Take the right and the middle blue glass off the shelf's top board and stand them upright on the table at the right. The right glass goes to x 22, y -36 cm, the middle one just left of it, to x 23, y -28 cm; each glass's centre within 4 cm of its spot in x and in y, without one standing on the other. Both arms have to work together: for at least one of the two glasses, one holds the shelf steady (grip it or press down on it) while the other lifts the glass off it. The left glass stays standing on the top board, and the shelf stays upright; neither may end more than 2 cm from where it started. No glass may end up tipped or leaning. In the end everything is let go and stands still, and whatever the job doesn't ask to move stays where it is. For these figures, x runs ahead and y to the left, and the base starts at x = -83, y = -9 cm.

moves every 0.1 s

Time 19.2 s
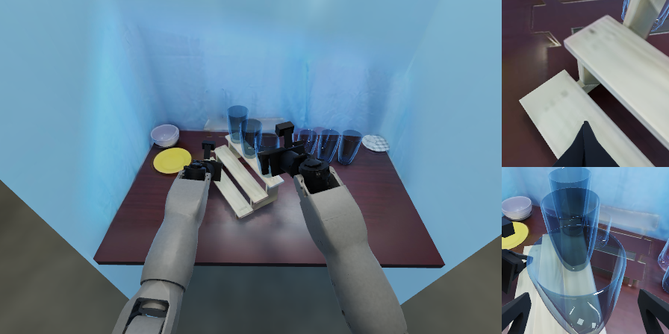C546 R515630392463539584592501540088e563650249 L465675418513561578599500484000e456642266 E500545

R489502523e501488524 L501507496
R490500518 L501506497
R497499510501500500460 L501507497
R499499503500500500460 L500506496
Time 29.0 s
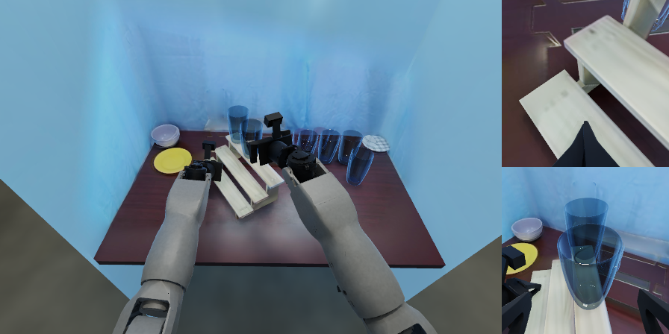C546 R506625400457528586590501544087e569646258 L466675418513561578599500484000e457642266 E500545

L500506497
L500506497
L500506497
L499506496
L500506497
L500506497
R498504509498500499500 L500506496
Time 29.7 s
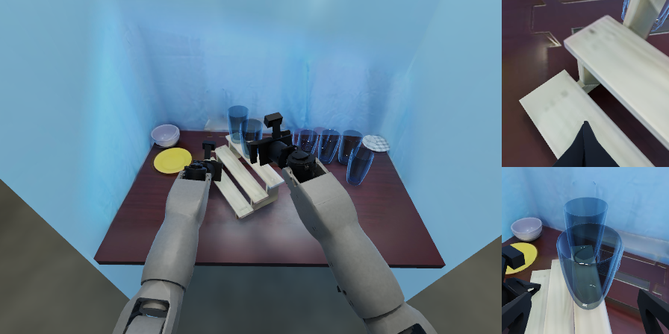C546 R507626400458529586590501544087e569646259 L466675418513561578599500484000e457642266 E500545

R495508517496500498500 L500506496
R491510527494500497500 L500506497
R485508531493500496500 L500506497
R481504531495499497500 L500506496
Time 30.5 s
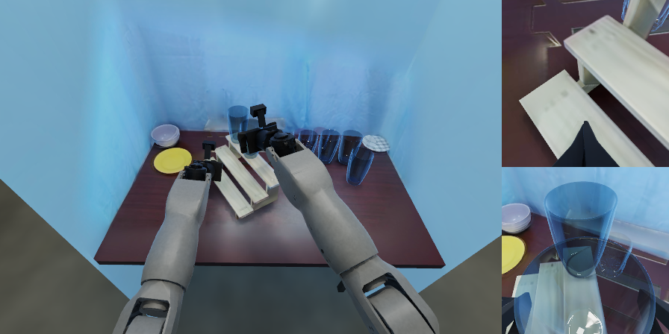C546 R498634418459540582590501544082e561635275 L466675418513561578599500484000e457642266 E500545

R497497503501499500460 L500506497
R504498502500500500460 L500506497
R503497502500501500460 L499506497
R502497501500501500460 L499506496
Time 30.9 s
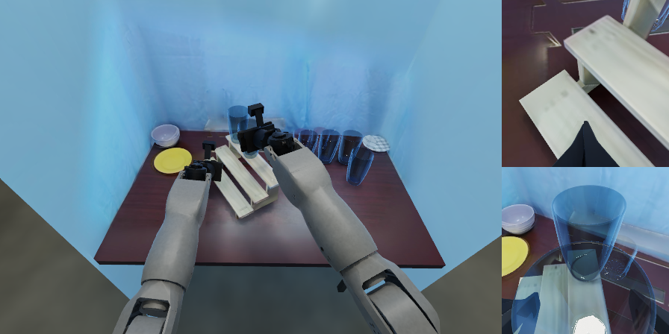C546 R497634418458540582589501545073e561635276 L466675418513561578599500484000e457642266 E500545

R502498501500501500460 L499506496
R502492500 L500506497
R501487500 L499506497
R501479499 L499506496
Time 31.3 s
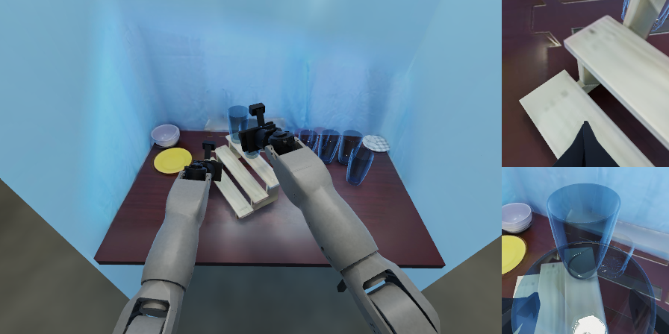C546 R499634418460542581590501544073e562634276 L466675418513561578599500484000e457642266 E500545

R500471499 L499506496
R499466500e508492508 L499506497
R499465502503499502490e509491510 L499506497
R499473502503499501490 L500506496
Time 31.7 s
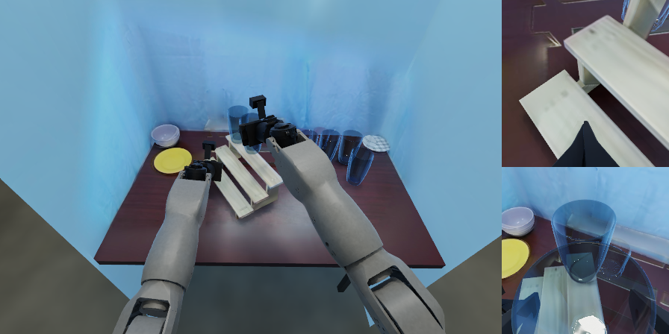C546 R499627418460542581590501544073e564633278 L466675418513561578599500484000e457642266 E500545

R500484502 L499506496
R498491500 L499506497
R496491500 L499506497
R496490500 L500506496
R496490500 L500506496
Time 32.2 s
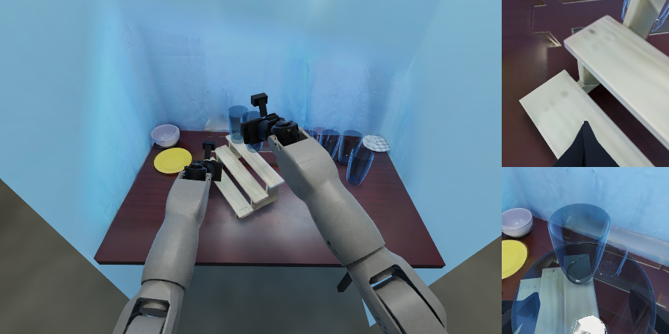C546 R500626418460542581590501544073e564633278 L466675418513561578599500484000e457642266 E500545

R497491500 L499506497
R498493501 L499506497
R498495501 L499506496
R499496500 L500506496
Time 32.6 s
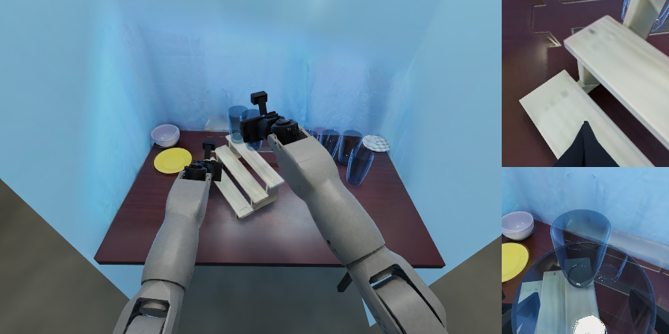C546 R500624418460541582590501544073e564633278 L466675418513561578599500484000e457642266 E500545

R499498500 L500506497
L499506497
L499506496
L500506496
R512499500500503500490 L499496497
R524499500500506500490 L500487497
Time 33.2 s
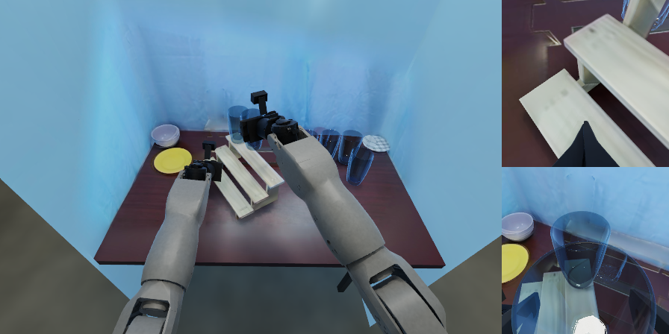C546 R500624418460541582590501544073e564633278 L466675418513561578599500484000e457642266 E500545

R543500500500511500490 L500476498
R554502499499513500490 L500464501
R560504499499514500490 L499456501507500499500
R561504498499514500490e517508488 L498453500511500499500
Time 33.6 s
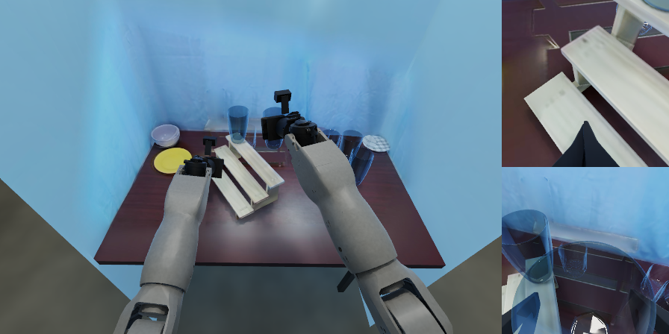C546 R521622419476540588597501525073e567637274 L467666415513561578599500483000e457643264 E500545

R559503498499514500490e516507489 L498458496514500498500
R558502498499513499490 L495468492513500498500
R562502499499514499490 L494478492511499498500
R559503498499514499490 L496480494509499499500
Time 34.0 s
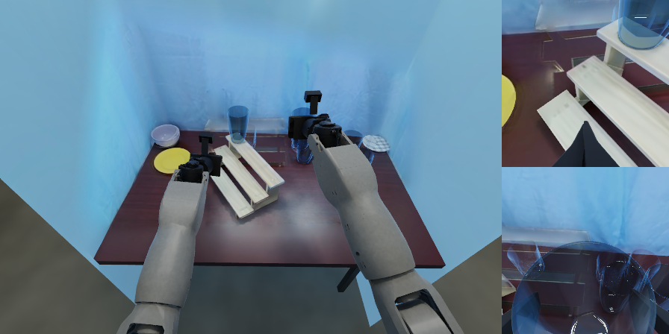C546 R545623419494541591600501506073e572639270 L467658412514550586599501483000e456647258 E500545

R557510498499514500490 L498483499506500499500
R555515498500514500490 L499485502504500499500
R550527498500513499490 L498486504
R545539497499512499490e510506488 L499487504
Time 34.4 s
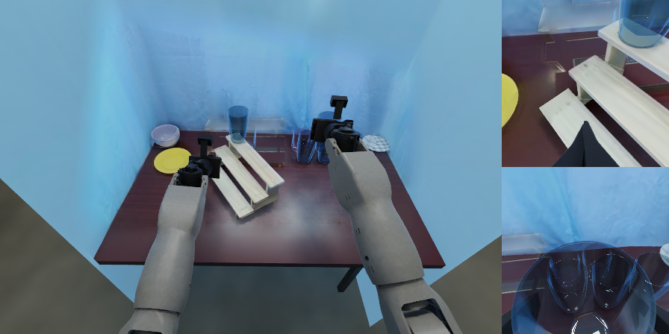C546 R565628419511540591599502487073e573641267 L466658411514548587599501484000e456648256 E500545

R530552497498508500490e508507487 L499487504
R522559497498506499490 L499487503
R513561497498504499490 L499489503
R507559497498503499490 L499492502
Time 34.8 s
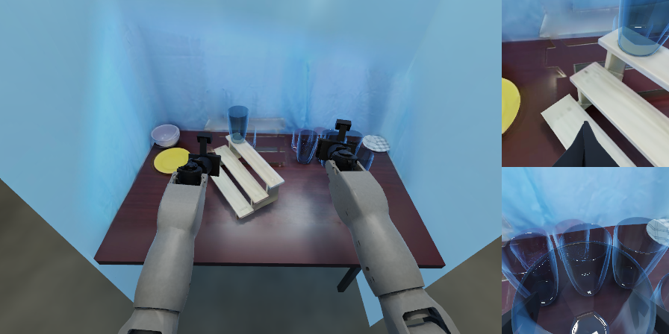C546 R574649418519541589598501478073e574644263 L466656412514546587599501484000e456647256 E500545

R504545498 L500497501
R503533498499501499490
R502521499
R502515500
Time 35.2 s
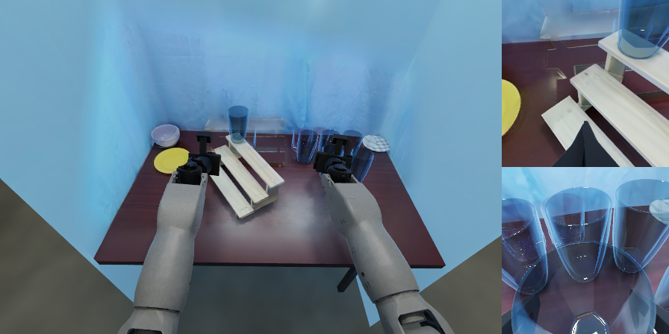C546 R575661418521541589597501477073e574644261 L466655412514546588599501484000e456647257 E500545

R501514499
R500514499
R500509499
R500508498
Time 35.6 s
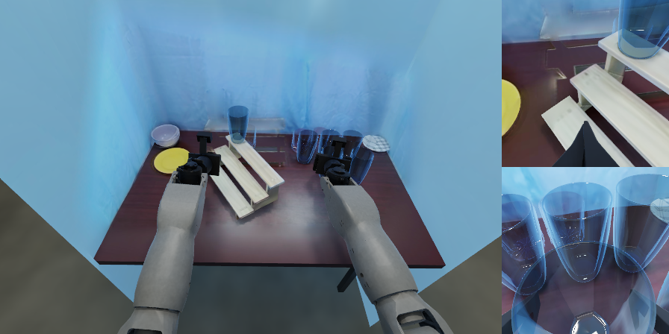C546 R575663418521540589597501477073e574644261 L466655412514546588599501484000e456647257 E500545

R500505498
R500506497
R500505498 L500498500
R500504498
R500503498
R500503498
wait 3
R500500500500500500517
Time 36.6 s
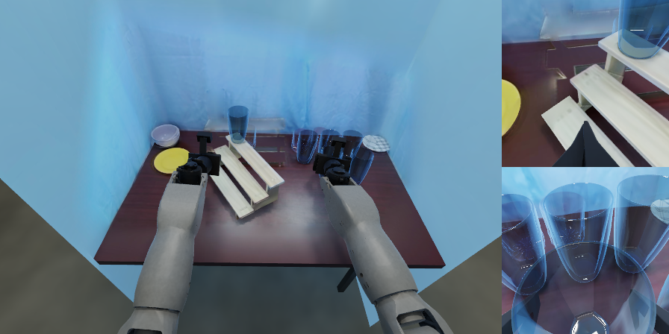C546 R575663418521539590597501477073e573644261 L466655412514546588599501484000e456647257 E500545

R500500500500500500517
R500500500500500500516
R500497500500500500505
R500495500
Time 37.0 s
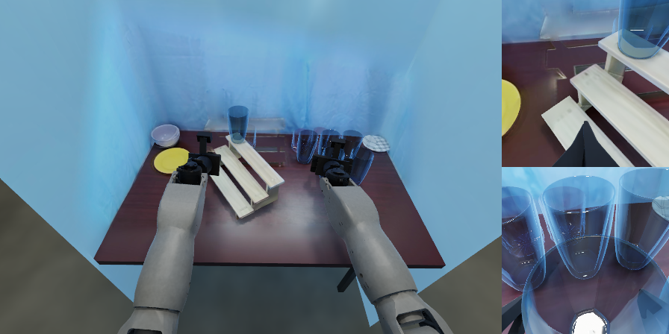C546 R574665418521541589597500477087e573645261 L466655412514546588599501484000e456647257 E500545

R501496500
R501497500
R499491492502501500500
R497486484503501500500
R493481473504500499500
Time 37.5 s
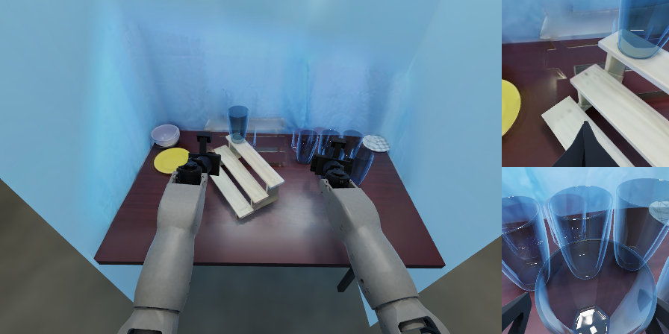C546 R573661416521538590597501477087e573646259 L466655412514546588599501484000e456647257 E500545

R493480466505500499500
R493477463506500499500
R493479463505500498500
R495483470504500498500
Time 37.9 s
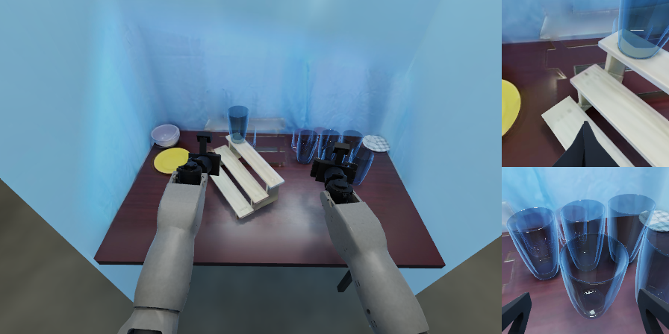C546 R569652401521531593597502477087e574652245 L466655412514546588599501484000e456647257 E500545

R496486477503500499500
R499491488
R500497495
R501497499
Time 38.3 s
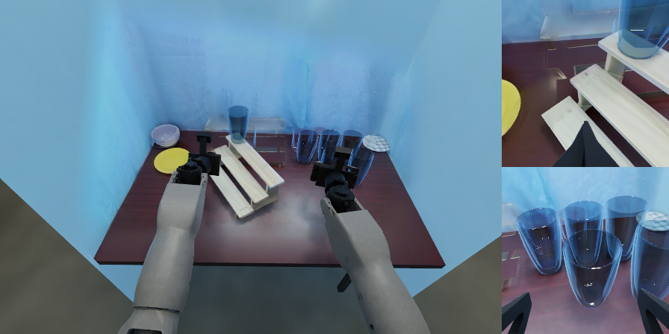C546 R569650397521529593597502477088e575653240 L466655412514546588599501484000e456647257 E500545

R501497500
R501497501
R501498501
hold
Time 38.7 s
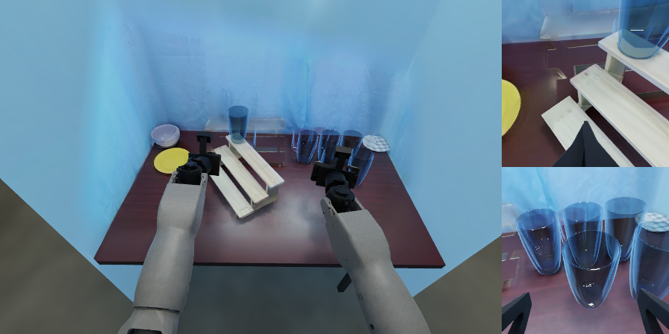C546 R569650397521529593597502477088e575653240 L466655412514546588599501484000e456647257 E500545

R500498500
hold
hold
hold
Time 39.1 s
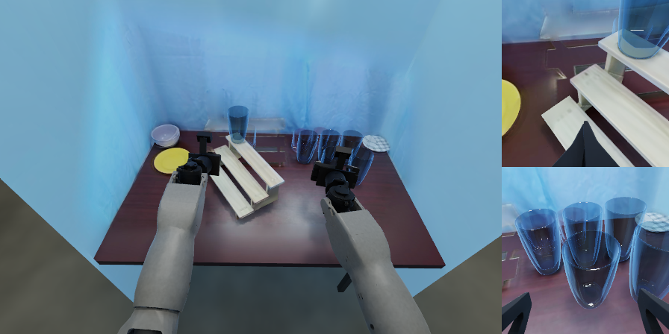C546 R569650397522529593597502477087e575653240 L466655412514546588599501484000e456647257 E500545

hold
hold
hold
hold
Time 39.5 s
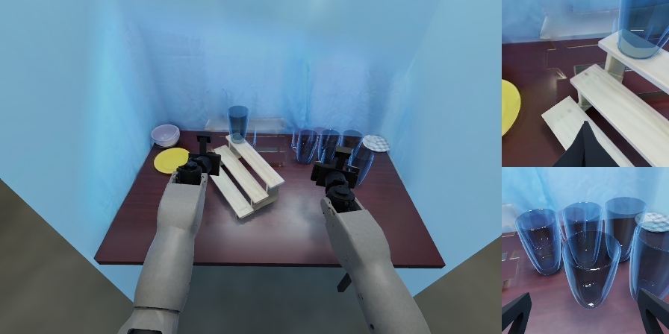C546 R569650397521529593597502477088e575653240 L466655412514546588599501484000e456647257 E500545

hold
hold
hold
hold
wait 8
done
